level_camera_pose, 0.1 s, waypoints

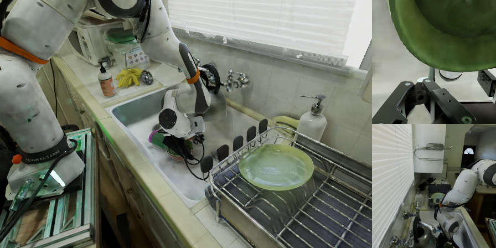R 17 648 791, 30 75 60, -75 -20 63, 60. Camera 682, -3 58 81, 100 5 0
R504662448530575560425480563060

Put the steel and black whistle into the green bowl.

R505665449529577557426481564060
